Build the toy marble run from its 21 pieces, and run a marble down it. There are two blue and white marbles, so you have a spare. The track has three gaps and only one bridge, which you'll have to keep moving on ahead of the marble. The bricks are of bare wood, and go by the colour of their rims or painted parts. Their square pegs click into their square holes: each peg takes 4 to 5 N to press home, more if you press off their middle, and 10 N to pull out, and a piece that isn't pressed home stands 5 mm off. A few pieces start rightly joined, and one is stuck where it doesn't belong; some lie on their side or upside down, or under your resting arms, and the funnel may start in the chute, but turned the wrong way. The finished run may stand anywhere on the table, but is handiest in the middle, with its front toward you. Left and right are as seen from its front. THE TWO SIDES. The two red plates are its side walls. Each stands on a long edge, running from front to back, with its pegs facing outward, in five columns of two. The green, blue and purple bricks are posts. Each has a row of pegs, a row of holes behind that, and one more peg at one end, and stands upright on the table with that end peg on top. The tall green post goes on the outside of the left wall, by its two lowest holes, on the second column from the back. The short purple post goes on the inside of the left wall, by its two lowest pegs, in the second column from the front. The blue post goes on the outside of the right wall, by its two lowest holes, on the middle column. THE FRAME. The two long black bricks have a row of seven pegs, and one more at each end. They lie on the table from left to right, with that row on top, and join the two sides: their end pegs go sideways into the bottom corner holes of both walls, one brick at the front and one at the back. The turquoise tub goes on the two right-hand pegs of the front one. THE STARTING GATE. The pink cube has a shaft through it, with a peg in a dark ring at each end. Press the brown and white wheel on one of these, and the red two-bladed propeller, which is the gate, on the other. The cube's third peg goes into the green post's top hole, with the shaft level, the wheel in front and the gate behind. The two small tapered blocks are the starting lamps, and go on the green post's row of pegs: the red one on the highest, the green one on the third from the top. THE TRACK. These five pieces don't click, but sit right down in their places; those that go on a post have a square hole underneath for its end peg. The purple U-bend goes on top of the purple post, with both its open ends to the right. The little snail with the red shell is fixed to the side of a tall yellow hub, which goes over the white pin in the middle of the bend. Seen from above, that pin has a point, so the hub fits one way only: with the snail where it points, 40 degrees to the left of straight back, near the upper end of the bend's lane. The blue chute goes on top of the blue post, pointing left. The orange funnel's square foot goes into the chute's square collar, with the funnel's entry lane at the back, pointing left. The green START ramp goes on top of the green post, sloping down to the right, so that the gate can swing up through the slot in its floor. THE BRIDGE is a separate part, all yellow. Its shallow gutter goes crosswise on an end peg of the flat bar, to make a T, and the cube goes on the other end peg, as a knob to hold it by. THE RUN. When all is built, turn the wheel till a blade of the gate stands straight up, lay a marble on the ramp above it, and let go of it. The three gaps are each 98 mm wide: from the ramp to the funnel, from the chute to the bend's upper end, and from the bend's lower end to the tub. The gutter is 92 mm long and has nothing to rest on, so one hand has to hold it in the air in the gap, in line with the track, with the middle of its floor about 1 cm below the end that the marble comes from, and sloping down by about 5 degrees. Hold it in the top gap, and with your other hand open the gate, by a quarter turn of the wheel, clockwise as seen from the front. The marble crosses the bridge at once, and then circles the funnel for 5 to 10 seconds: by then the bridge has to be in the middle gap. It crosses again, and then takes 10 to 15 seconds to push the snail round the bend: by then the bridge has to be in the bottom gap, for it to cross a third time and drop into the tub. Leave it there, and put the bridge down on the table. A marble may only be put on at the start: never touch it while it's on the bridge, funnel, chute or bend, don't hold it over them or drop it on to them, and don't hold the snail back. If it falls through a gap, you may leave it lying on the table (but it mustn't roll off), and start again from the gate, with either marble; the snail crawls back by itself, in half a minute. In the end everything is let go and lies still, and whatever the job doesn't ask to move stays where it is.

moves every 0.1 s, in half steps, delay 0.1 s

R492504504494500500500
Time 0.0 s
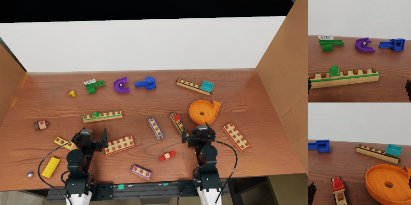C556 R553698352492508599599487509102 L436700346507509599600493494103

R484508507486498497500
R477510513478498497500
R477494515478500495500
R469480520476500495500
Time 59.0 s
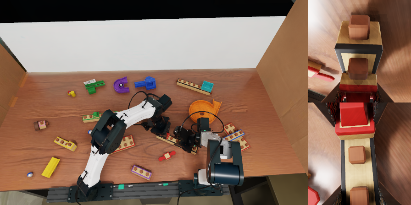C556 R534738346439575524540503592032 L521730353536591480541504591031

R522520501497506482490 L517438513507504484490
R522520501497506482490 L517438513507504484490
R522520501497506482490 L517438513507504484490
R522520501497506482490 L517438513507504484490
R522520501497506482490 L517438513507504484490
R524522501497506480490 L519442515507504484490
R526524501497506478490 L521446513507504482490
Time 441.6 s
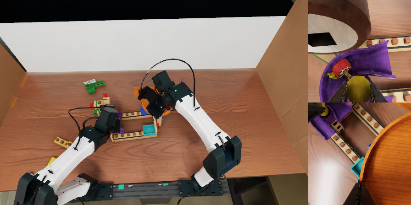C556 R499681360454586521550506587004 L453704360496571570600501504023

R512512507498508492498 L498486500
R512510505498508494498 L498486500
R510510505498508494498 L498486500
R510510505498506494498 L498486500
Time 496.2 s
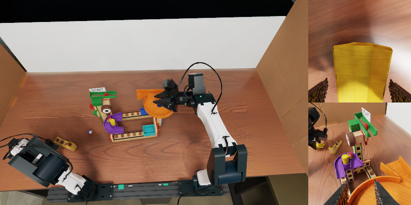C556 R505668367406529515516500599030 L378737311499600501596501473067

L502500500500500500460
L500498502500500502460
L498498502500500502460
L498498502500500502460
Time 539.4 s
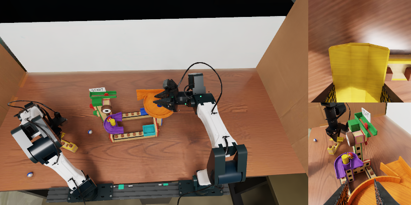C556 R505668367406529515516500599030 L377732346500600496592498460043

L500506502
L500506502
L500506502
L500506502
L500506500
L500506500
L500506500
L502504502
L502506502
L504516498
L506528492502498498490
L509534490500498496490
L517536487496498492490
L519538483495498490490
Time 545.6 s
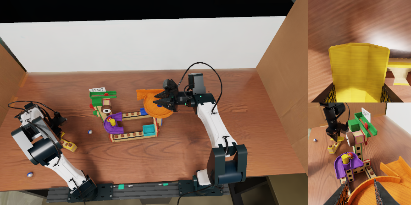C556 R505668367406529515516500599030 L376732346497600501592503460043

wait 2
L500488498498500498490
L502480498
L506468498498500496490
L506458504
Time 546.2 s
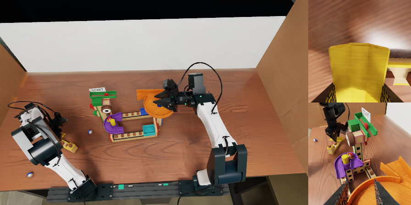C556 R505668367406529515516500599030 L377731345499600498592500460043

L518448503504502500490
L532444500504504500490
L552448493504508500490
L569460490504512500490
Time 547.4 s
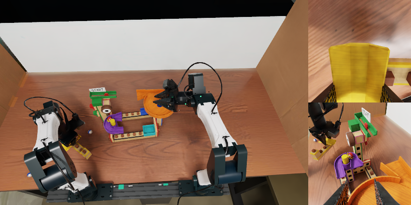C556 R505668367406529515516500599030 L406716336499600501582502443043

L588498471496522498490
L586498473494524498490
L585502477494524498490
L587504479494524498490
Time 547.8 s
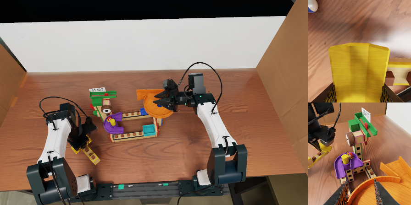C556 R505668367406529515516500599030 L420715332499600502572502431043

L585506479494524500490
L585508481494526500490
L585510483494526500490
L573512482494522500490
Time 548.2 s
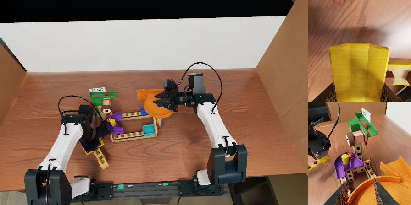C556 R505668367406529515516500599030 L435715330500600502558502418043

L573512486494520500490
L577514488494520502490
L583516493496520502490
L584520501496514502490
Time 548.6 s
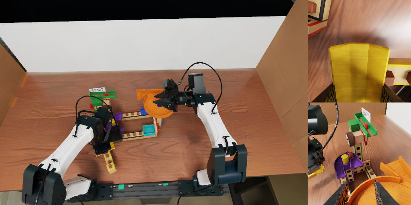C556 R505668367406529515516500599030 L448716328500600501543501410043

L584520505496508502490
L586520509496506502490
L589518515
L591520517500502500490
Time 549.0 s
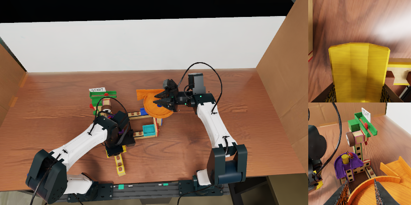C556 R505668367406529515516500599030 L461720328499600499534499406043

L579518515
L567524512
L557528511
L551528511
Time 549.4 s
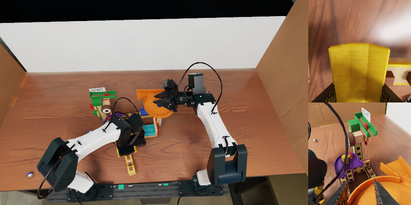C556 R505668367406529515516500599030 L473725329500600499532499405043

L538518508
L530518508
L525520509
L522524507
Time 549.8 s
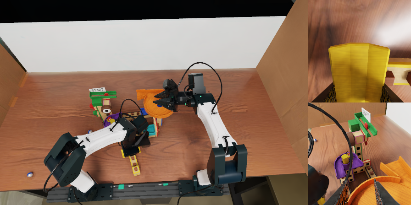C556 R505668367406529515516500599030 L477728330500600499534499406043

L516524501
L512524499
L508526494
L504530492
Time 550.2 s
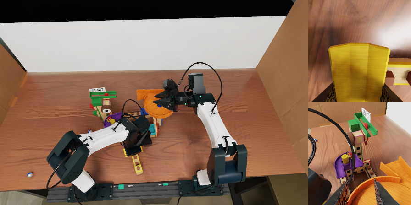C556 R505668367406529515516500599030 L479730332501600501534500406043

L501532490496502506490
L501528490496502506490
L501522490496502506490
L500516492496502506490
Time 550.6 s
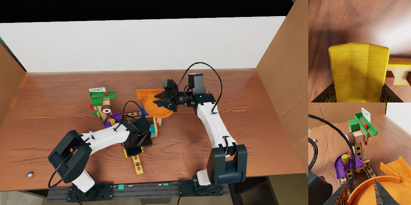C556 R505668367406529515516500599030 L480732332502600501534500406043

L500516492496502506490
L500516492496502506490
L500516492496502506490
L500516492496502506490
L500516492496502506490
L500512494
L500508496
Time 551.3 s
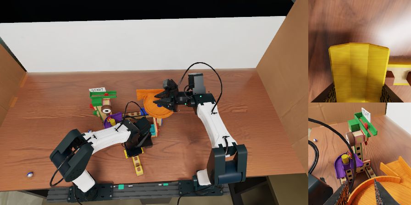C556 R505668367406529515516500599030 L480733331500600500533500406043

L500508496
L500508496
L500508496
L500508496
L500508496
L500508496
L500508496
L500508496
L500508496
L500508496
L500504498498500500520
L500502500500500500520
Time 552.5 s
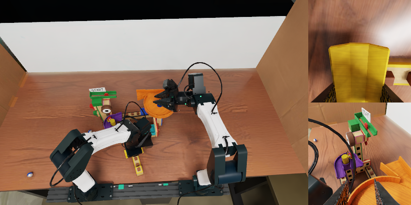C556 R505668367406529515516500599030 L480733331500600500533500406044

L500492500500500500517
L500480500
L502466500
L504452504
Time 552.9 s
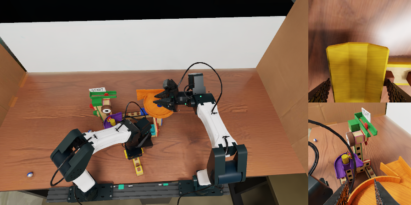C556 R505668367406529515516500599030 L479734330499600498533499406062

L511426515506498494500
L513406521511494491500
L506394526517486489500
L498392530519478489500
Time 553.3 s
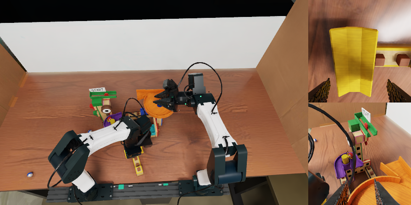C556 R505668367406529515516500599030 L478725329497600497534498406062

L492402532521474491500
R500500494498504496500 L482404535522466493514
R501500486494508494500 L468404534524460493514
R501500484496508494500 L470418532524464495507
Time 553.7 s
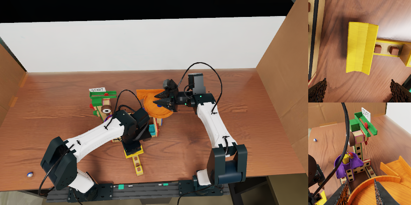C556 R506668367406530516517501599030 L478712331501600502544501410073

R503500476494514492500 L466414530526462496500
R504508468489516489500 L458412528524458495500
R502512472489516489500 L462422526522464495500
R502516464485520487500 L459418524526460494500
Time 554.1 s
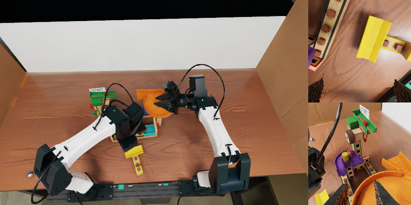C556 R506667363408533521522501597030 L473702333501600510559507420076

R503522456481528483500 L451414517526458494500
R502520462483526483500 L455424515524462495500
R506520458481532481500 L455422519526460494500
R509532454477536479500 L451426519526454494500
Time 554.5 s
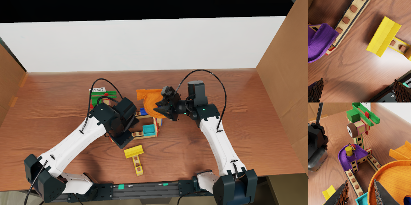C556 R506668356413541527532505595030 L468692334501598517572511431076

R509540444473542474533 L448432531528448494500
R513538445476546473533 L452440541531446492500
R511546451476552473514 L455454553531446492500
R509554454476554473500 L460464562531446492500
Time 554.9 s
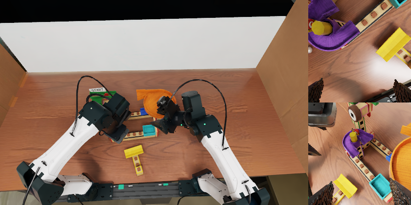C556 R505671344423554533545510589062 L463686337500596527586514451076

R506564458476558471500 L460466566531446492500
R506568462476560471500 L458470568531446492500
R513550489485552479500 L465476550522458495500
R512550493489554481500 L465480546520460497500
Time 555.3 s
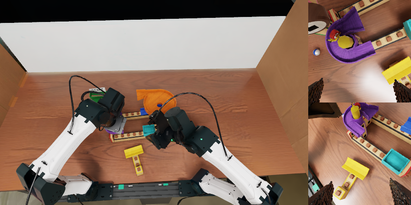C556 R502679331437569536560513579062 L460684347498592538596513475076

R505556480489552479500 L463482548520460495500
R501554478489544481500 L463482546520462497500
R501554482491548481500 L460484542518464497500
R497558476491546481500 L458486542518462497500
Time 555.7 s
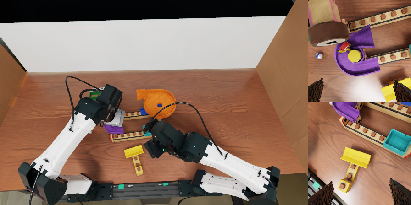C556 R500686325450577539572512568062 L457683353495589545599510492076

R494558470493544484500 L456486542518462497500
R492558469495544486500 L460496536514468501500
R490558467497542488500 L462504530510474503500
R488558465497540490500 L462510526508478502500
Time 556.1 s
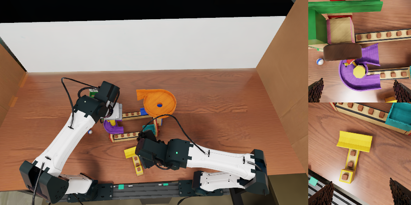C556 R497696316466586539582507557062 L454682359492586550600506506076

R484558463499538490500 L467506516506482504500
R484560463498536492500 L471500508504488504500
R482556465498532494500 L476496505504490506500
R482554469500530496500 L478496505504492506500
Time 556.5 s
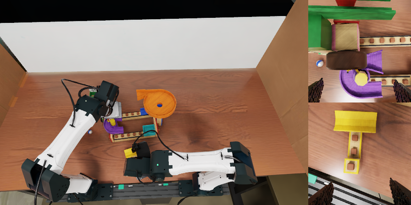C556 R493707307479590538589502545062 L453684362490585551599505511076

R480552473502526496500 L478496505504492506500
R479544479504522498500 L478496505504492506500
R484538491506516502500 L478496505504492506500
R486530501506512504500 L478496503504492506500
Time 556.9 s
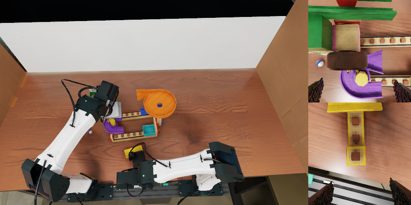C556 R491717302487592537593499536062 L453684362490585551599505512076

R494528506508508502500 L482496503504494504500
R504532508508506496500 L488496501
R506526508508504496500 L490494501
R505520512508502496500 L490494499
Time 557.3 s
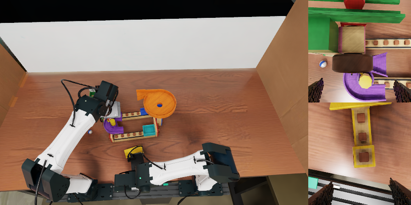C556 R488720301486592536594501533062 L451684362488585551599506514076

R505518516508502498500 L492494500
R505522518508502496500 L492494500
R507522518508500496500 L492494500
R507520520508500494500 L492494500
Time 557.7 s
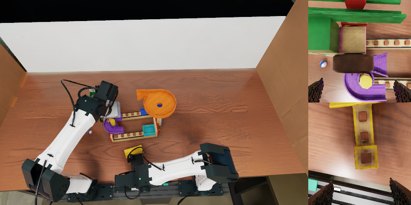C556 R487722301485592536594503533062 L451684362487585551599506514076

R509514521508500494500 L492494500
R509510517508500494500 L492494500
R509510515508500496500 L494494500
R509510515508500496500 L496494500
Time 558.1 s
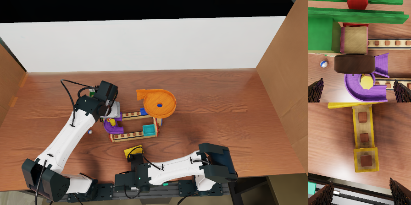C556 R487724302485592537594502533062 L450684362487585551599507514076

R509508515508500496500 L498494498
R507506514508500496500 L498494498
R507506514508500496500 L498494498
R507506514508500496500 L498494498
R507506514508500496500 L498494498
R507506514508502496500 L498494498
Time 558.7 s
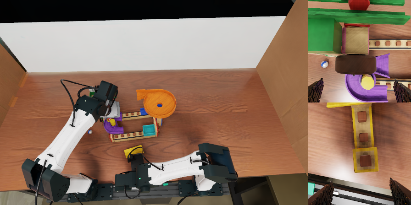C556 R488724302485592537594502533062 L450684362486585552599507515076

R507504514508502496500 L498494498
R505502512506502496500 L498494498
R505502510506502498500 L498494498
R503502510
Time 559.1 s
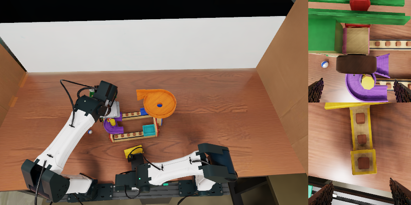C556 R488724302486591538594501533062 L450683362486584552599507515076

R504502508
R504502508
R504502508
R504502508
R504502508
R504502508
R502502506
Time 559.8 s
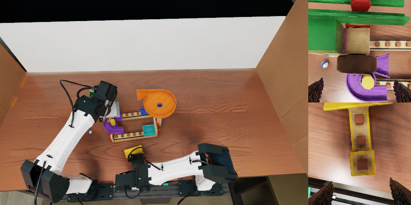C556 R488725303486591539595501533062 L450683362487584552599507515076

R502500506
R502500506
R502500504
R502500504
R502500504
R502500504
R502500504
R502502504
hold
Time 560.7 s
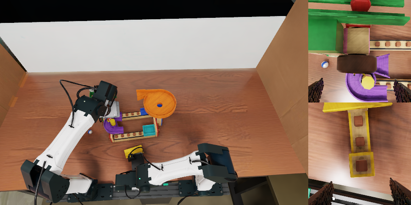C556 R488724303486591540595500532062 L450683362487584552599507515076

hold
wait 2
R500508504 L500506504
R498514508 L498514508
R497526514 L495526514
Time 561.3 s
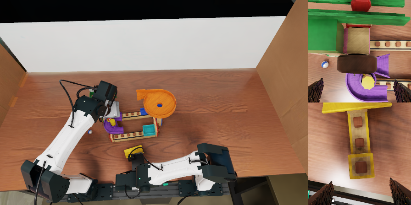C556 R488725304486591540595500532062 L450683362486584553599506515076

R497534516 L495538516
R499526510 L497534510496500502500
R502522508498496496500 L500532508494502502500
R498520508 L499532510
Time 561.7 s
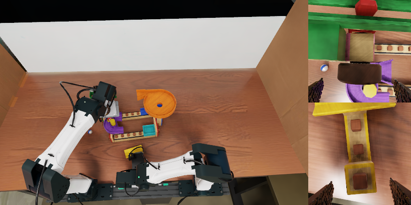C556 R488730306487590541595500531062 L449685364486583554598506517076

R498522508 L499536512494502502500
R502520504498496496500 L502536508494502502500
R500516502498496498500 L504536508492504502500
R498516502 L502534508492504502500
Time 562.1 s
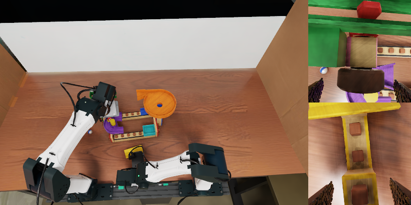C556 R487733308487590541595500531062 L448687366485583554598506518076

R498516502 L502534508494502502500
R500516502 L504532506494504500500
R500514500 L506530504494504500500
R500508498 L506526504494504500500
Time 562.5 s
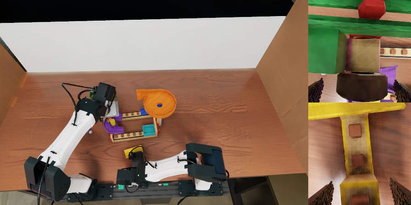C556 R487735309486590541595500531062 L447689367485583554598506518076

R500504496 L508524502492504500500
R498502496 L508522502492504500500
R498502496 L508522502492504500500
R498502496 L506520502494504500500
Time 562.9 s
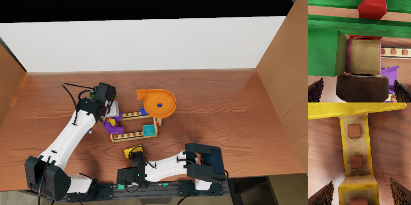C556 R487736309487590541595500531062 L447689367485583554598507518076

R498502496 L508520500494504500500
R498502496 L508520500494504500500
R498502496 L508520500494504500500
R500502496 L508520500494504500500
R500502496 L508520500494504500500
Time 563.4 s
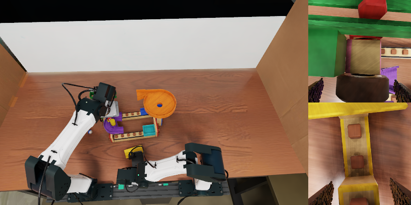C556 R487736309487590541595500532062 L447690367485583554598507518076

L508518500494502500500
L506514500
L506506500
L506504500
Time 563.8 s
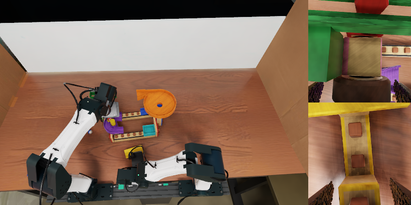C556 R487736309487591540595500532062 L447692367484584552598508517076

L506504500
L506504500
L506504500
L506504500
L506502500
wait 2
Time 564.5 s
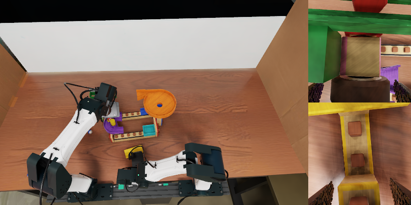C556 R487736309487591540595500532062 L448692367485584552598508517076

hold
R498498500500500500460 L500500500500500498468
R498498500500500500460 L500500500500500498468
R498498500500500500461 L500500500500500500485
